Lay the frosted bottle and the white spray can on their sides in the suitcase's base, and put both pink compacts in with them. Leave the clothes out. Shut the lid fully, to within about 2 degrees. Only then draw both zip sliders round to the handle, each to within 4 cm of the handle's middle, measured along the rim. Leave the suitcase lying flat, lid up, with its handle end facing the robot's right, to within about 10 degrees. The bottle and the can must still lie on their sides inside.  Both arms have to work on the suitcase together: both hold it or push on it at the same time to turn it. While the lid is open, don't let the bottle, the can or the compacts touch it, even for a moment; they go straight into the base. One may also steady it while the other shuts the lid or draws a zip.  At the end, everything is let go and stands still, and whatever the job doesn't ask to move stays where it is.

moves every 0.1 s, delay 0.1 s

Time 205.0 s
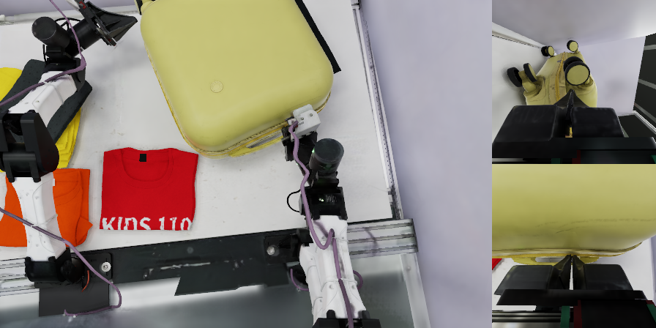C579 R522691316464536586592501538000 L428681385579492560501401486000

R501498501 L499541500481499501500
R502499501 L499541500481499501500
R502499501 L499540500481499501500
R501499501 L500537499483499501500
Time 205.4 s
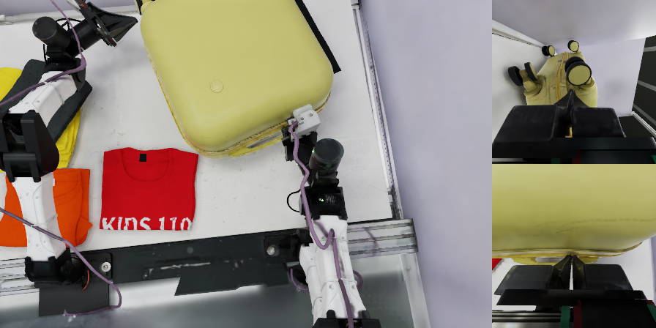C579 R522691316464536586592501538000 L428682385579494561501401489000

R501499501 L500532499485499501500
R501499501 L500523499489500501500
R501499501 L500513499493500501500
R501499501 L501505499497501501500
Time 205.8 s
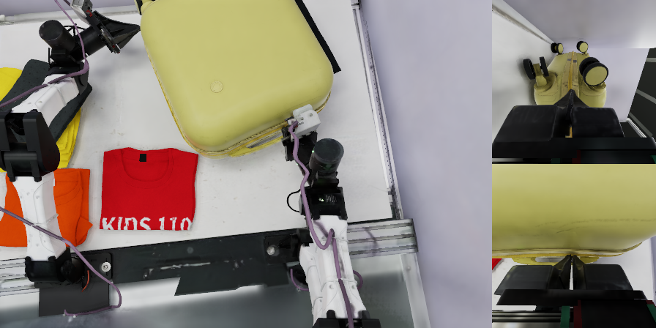C579 R522691316464536586592501538000 L428690385579502562501400502000

R501499501
R501498501 L501498499
R501499501 L500496500
R501499501 L500495500
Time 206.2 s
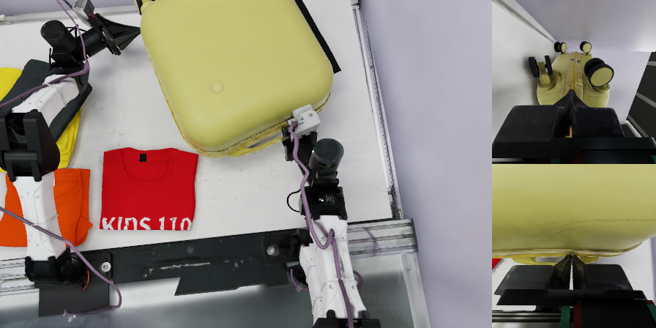C579 R522691316464536586592501538000 L428692385578504562501400505000

R501499501 L500495500
R501498501 L500495500
R501499501 L500495500
R501499501 L500495500
R501499501 L500495500
R502502495498501500500 L505497504500499500500
R503505488497501500500 L509498508499498500500
R507504481497500501500 L518498515
R511503474496499501500 L525501520
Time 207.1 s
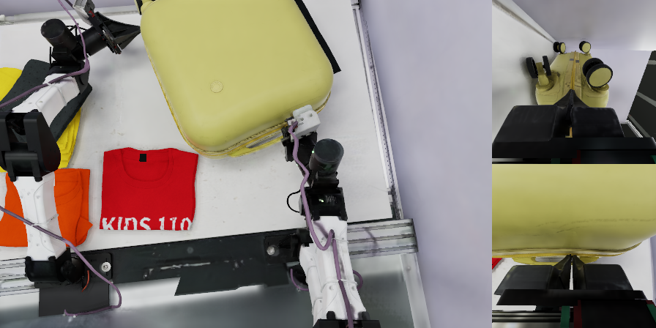C579 R522690315464536586592500538000 L429690385579503562502400504000

R520503476496500501500 L525505519497498500500
R526507481494502500500 L520509515496498500500
R528508487494503499500 L513509512496497500500
R524505490495503499500 L507506511497497500500
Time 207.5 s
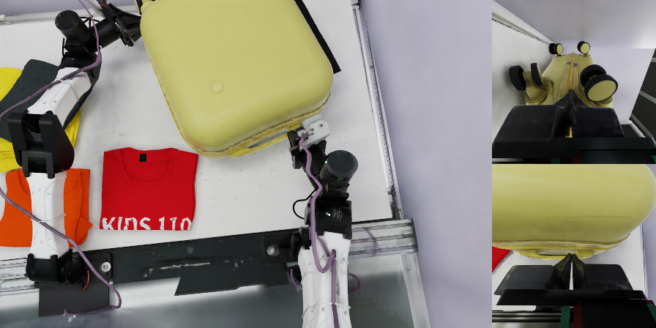C579 R526685311462532587592500540000 L438689390579502561502400502000

R517504493496502499500 L502505509497497500500
R516503494496503499500 L503504507497497499500
R515504494496503499500 L505504506498498499500
R518504494496504499500 L506504506
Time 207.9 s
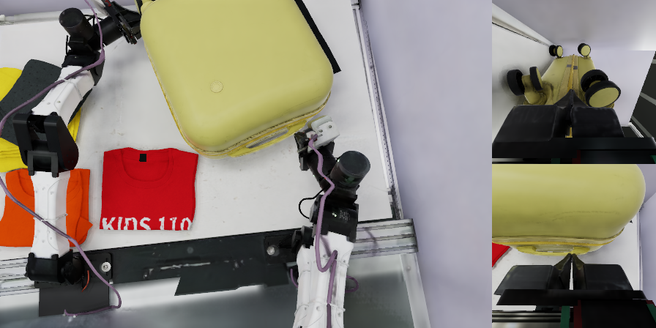C579 R529684310462532587592500540000 L439690391579503561502400502000

R519504495496505499500 L507504505
R517505495496504500500 L506504505497498499500
R514506495496504500500 L506504505497498500500
R511507495496504500500 L507505505497498500500
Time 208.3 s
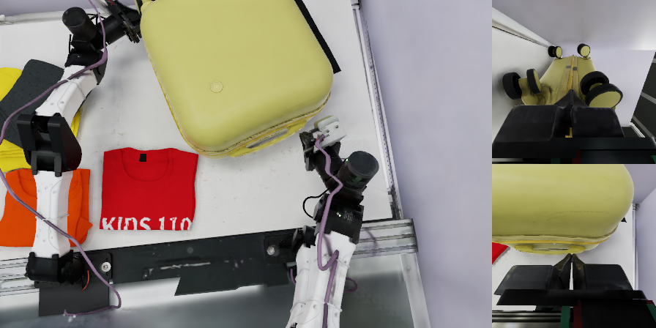C579 R532683309463532587592499540000 L441689392579502562502400501000

R509507495496504500500 L506505504497499500500
R509507496496504500500 L504506503497499499500
R510507496496505500500 L502506502
R510507496496505499500 L502506502
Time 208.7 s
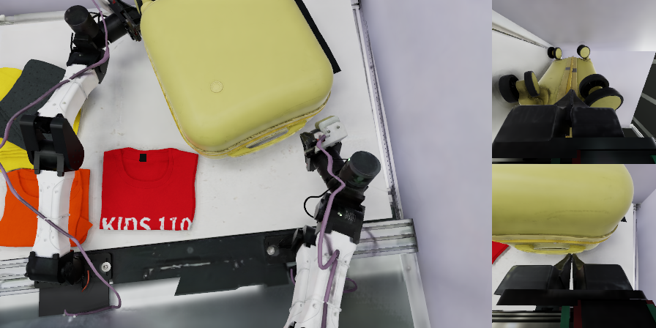C579 R532683309462532587592500540000 L442689393578502562502400501000

R509506497496504499500 L502506502
R506504498497503499500 L502506502
R505502499499503499500 L502506501497499500500
R503502500 L502506500497499500500
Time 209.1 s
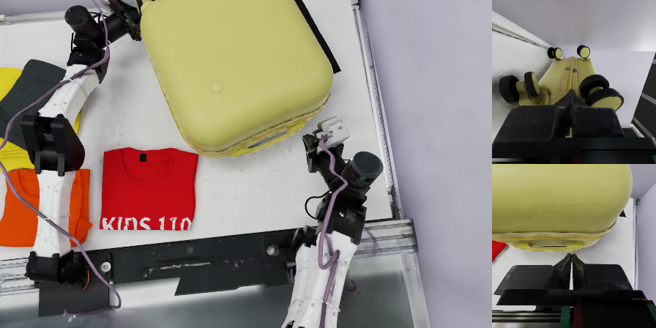C579 R534685308464535587592501538000 L442689393578502562502400501000

R502502500 L502506500
R501502500 L501504500
R500502500 L500503499
L500503499
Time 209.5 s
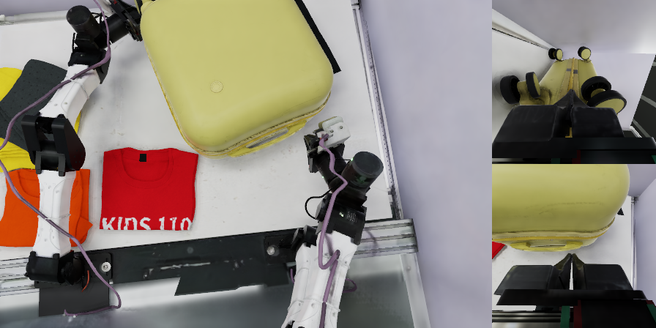C579 R535685308466535587593500536000 L442690394577503563502400503000

L500503499
L500502499
R499502500 L500502499
R499502500
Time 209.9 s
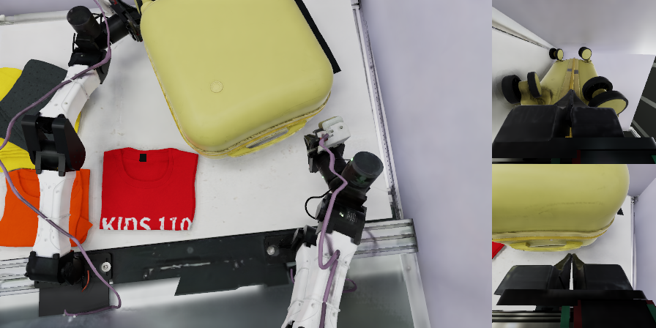C579 R535685308466535587593500536000 L442690394577504564502400504000

R499502500
hold
hold
L500499499
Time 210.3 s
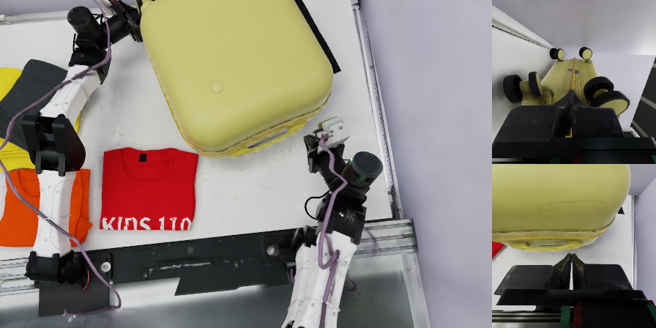C579 R535686308466536587593501536000 L442691394577504564502400504000

hold
hold
hold
hold
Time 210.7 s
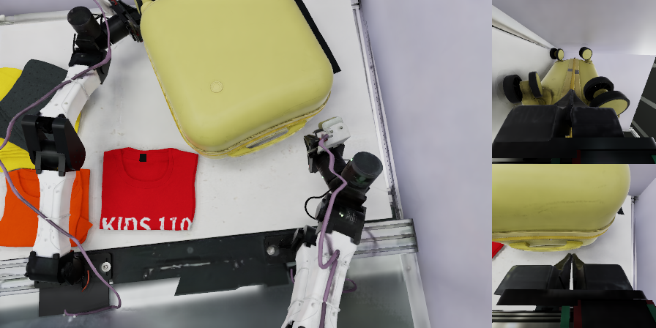C579 R535685308466535587593500536000 L442691394577504564502400504000

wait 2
R501496511502501500500 L500498499
R503493522504502499500 L500497499501501500500
R502493531503502499500 L502496497502501499500
R499496535 L503496495
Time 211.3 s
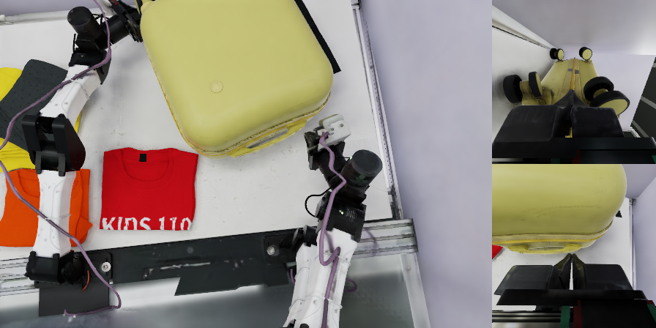C579 R535685311466534588593500536000 L442691394577504564502400504000

R498492529502501499500 L506496491
R498485524504501498500 L509492489
R504478521507500497500 L513493482500506501500
R507479522507499498500 L518494475500511502500
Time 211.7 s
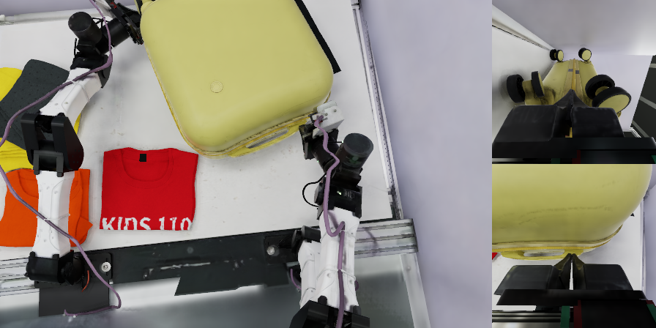C579 R533690317465539585593504537000 L441692393575501566500400502000

R514484523505498498500 L518492467501518502500
R518486524504496498500 L518490459503524502500
R524483525506493498500 L516488453504520502500
R526480527507490497500 L514486448506513501500
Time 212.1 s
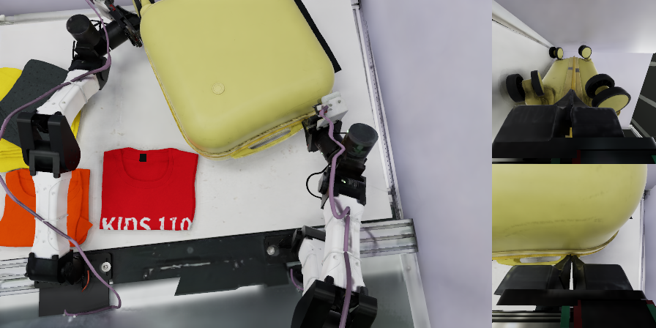C579 R536691322464540584593507537000 L441692390577501563500400502000

R526478529509488497500 L516482442506508501500
R525477529509487496500 L519465444511505500500
R524477530509486496500 L523451447515505500500
R522478529509486497500 L526447449516505500500
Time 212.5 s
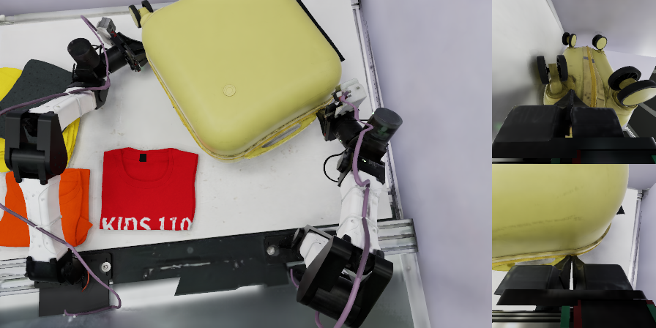C579 R546692328460541582591508540000 L438703376577510563501401514000

R519478530508486498500 L528448451516506499500
R515479528508486498500 L529449456515506499500
R508479522508487499500 L528450465516506499500
R504480520508488499500 L526451471515506498500
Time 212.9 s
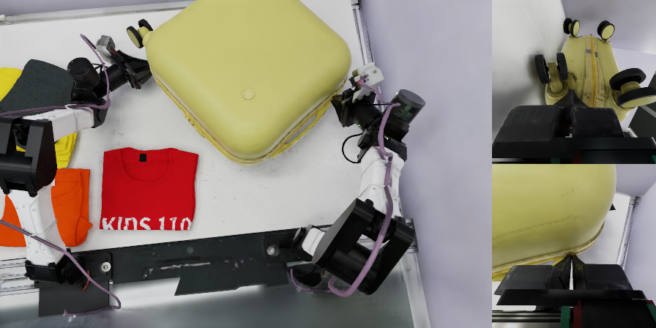C579 R555691337457541580589506545000 L440703364575512565502401516000

R500481517507489500500 L524452475515506498500
R498481517506489501500 L523452476515506498500
R497481516506490501500 L523453477514507498500
R496481513506490501500 L523454479514507498500
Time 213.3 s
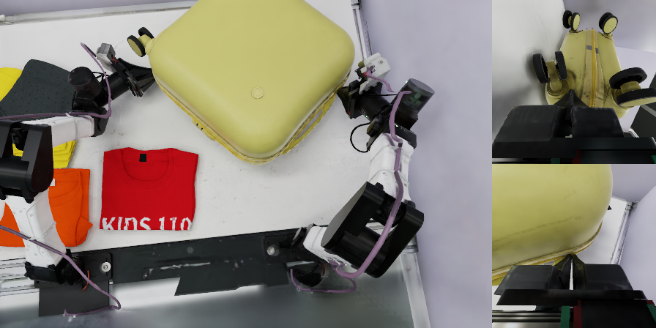C579 R558690342454541579587504549000 L441702359574512566502401515000

R495482512506491502500 L522455481513508498500
R494482511506491502500 L521455482513508498500
R494483512506491502500 L521455482513507498500
R493483511505491502500 L520456482513507498500
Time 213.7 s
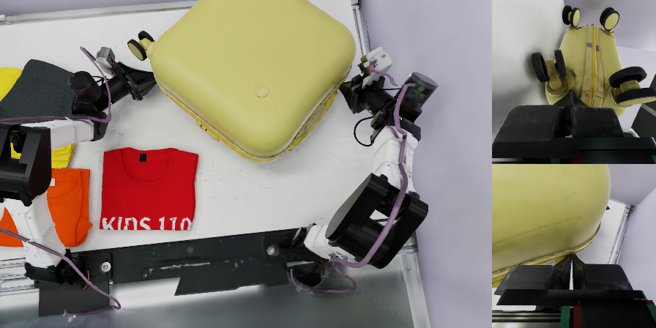C579 R559690344453540578586503551000 L441702356574512566503401515000

R492483509505491502500 L520456484513507498500
R491483506505492502500 L520457487513508498500
R490483504505492502500 L520457489513508498500
R490483504505492502500 L520457490513508498500
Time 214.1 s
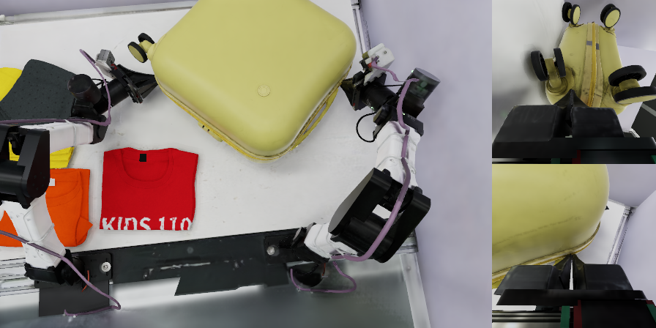C579 R560690346452540578586503552000 L441702354574512567503401515000

R490484504505493502500 L520457490513508498500
R490484504505493502500 L520457490513508498500
R490484503505493502500 L519458490513507498500
R490486502505493502500 L518460491512507498500
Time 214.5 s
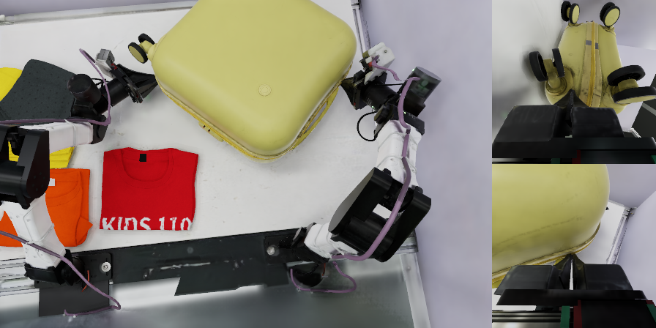C579 R560689347451540578585502552000 L441701354574512566503401514000

R489489501504494503500 L517464492511506497500
R489495498501495504500 L515469493510506497500
R489501496499497504500 L512476495507504497500
R489503495498497504500 L509483497506503498500
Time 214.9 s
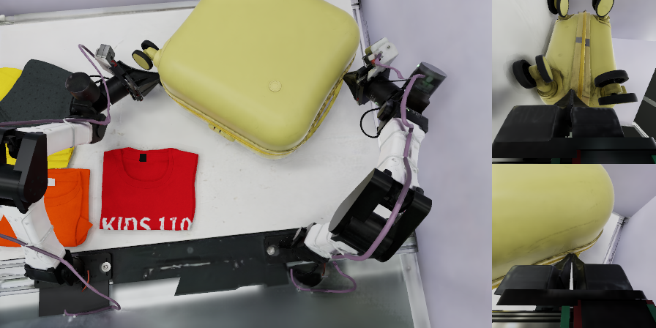C579 R561685348450536578583497555000 L444695353576508564503400508000

R489504495497497504500 L507485498505502498500
R489505494497498504500 L505487499504502498500
R489505494497498504500 L505487499504502499500
R489505494497498504500 L505487499504502499500
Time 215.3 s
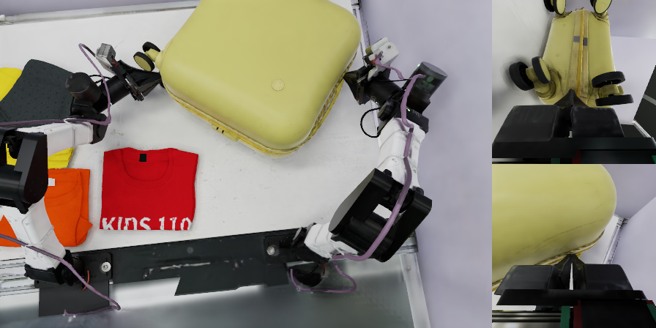C579 R560685348449536578583497555000 L444694352577507564503400507000

R490505494497498504500 L505487499504502499500
R490505494497498504500 L505487499504502499500
R490505494497498504500 L505487499504502499500
R490505495497498504500 L505487499504502499500
R490505495497498504500 L505487499504502499500
R490505495497498504500 L505487499504502499500
R490505495497498504500 L505487499504502499500
R490505495497498504500 L505487499504502499500
R490505495497498504500 L505487499504502499500
R496505494497499504500 L500488500503502499500
R502505494497500504500 L495489501503503499500
R511504498497502504500 L494490508502503499500
R520503502497504503500 L493491514502502499500
R529504514498509502500 L497491524
R537506525498514500500 L500494532501501499500
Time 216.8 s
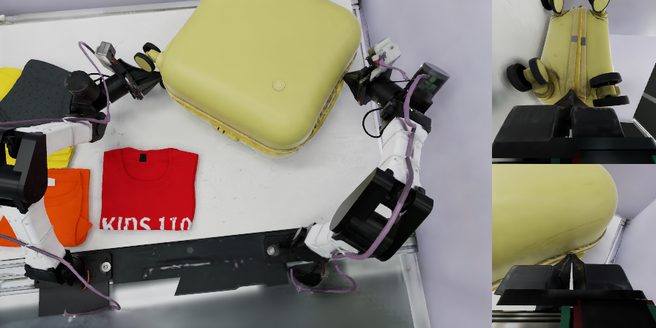C579 R561684348446534577582501557000 L445692353579505562502400505000

R538507531498517498500 L501505536
R537507537499518496500 L496521540494495501500
R535506537499518494500 L493517536496493500500
R533506538500518492500 L489517530497491500500
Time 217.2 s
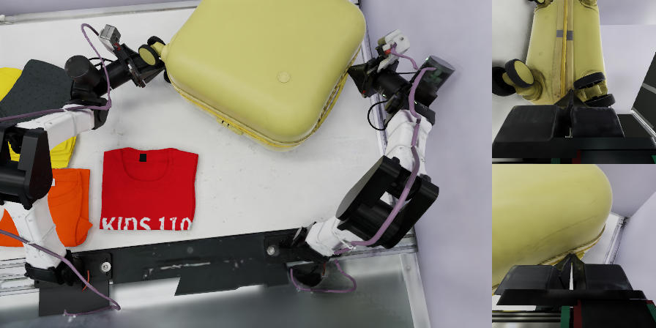C579 R564684354448532579585507553000 L449686357583501555501400500000

R522505531500516492500 L491517522497490500500
R512504526501513491500 L495517519497489500500
R502504518501511491500 L497516516497489500500
R493505513501508492500 L498516513497489500500
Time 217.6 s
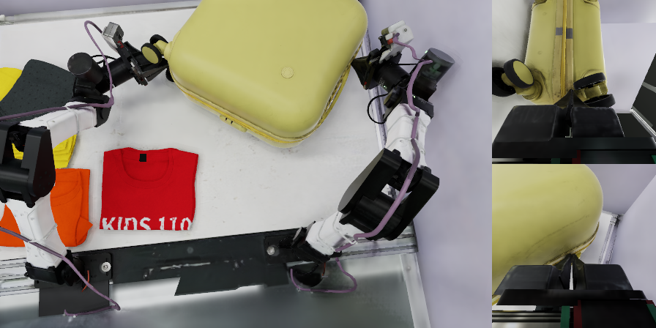C579 R567685359454534582588507546000 L451686358584501554501400500000

R484507511500504494500 L495515508498489500500
R477508510498499497500 L492514503498489500500
R469509515496493499500 L487513496497489501500
R462510519495487501500 L482513490496490501500
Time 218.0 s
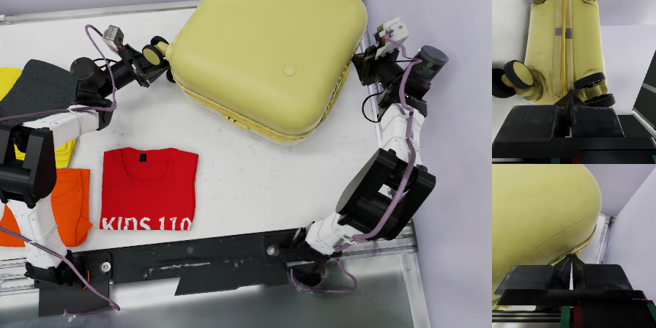C579 R567685362460534585590500543000 L451687357582499557500400498000

R457511525495482502500 L478514486496491501500
R453513526494478503500 L476514486497492501500
R452513524494476503500 L473514487497491501500
R451513522494476504500 L470514490497490501500
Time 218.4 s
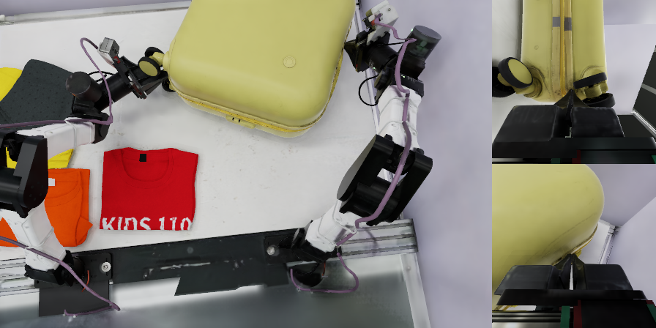C579 R561684371451535580585498553000 L449686348581499559500400499000

R451514520494480504500 L467514492496489501500
R452514519495483503500 L464515497496487501500
R452514517494486503500 L461515501496485501500
R453514517494487503500 L458515504496483501500
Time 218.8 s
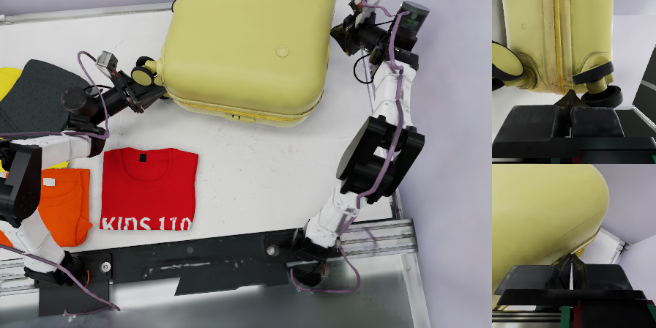C579 R552683380438535571575498566000 L448686338583499556500400499000

R452515517494488502500 L456516506496482501500
R451516516494488502500 L454518508495481502500
R450516515493488502500 L453522511493480502500
R450517515493489502500 L453526512491480502500
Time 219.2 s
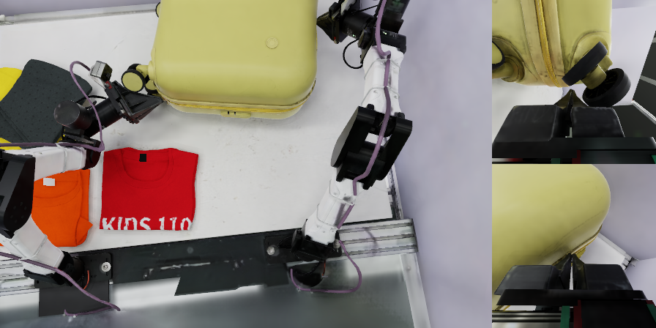C579 R543683387432534565569498573000 L446683330583496556499400494000

R451516515494490501500 L453531513489480502500
R454515513494491501500 L454534515488480502500
R461515509494493501500 L456536518487480502500
R466515508494496501500 L457538520486480502500
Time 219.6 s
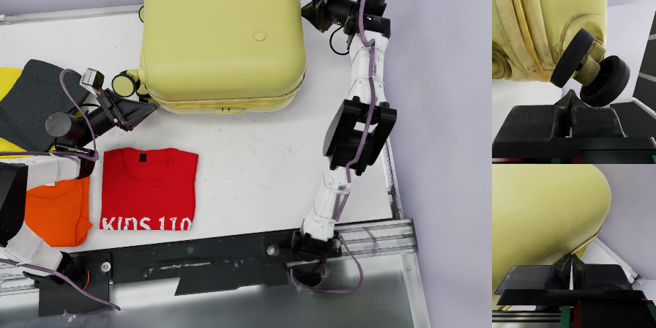C579 R532683393427534559562498578000 L444681325582493557498400491000

R472515507494498501500 L457538522485480502500
R474515507494500501500 L457538523485480502500
R476515508495501500500 L457539524484480502500
R479515507495502499500 L458540525484480502500
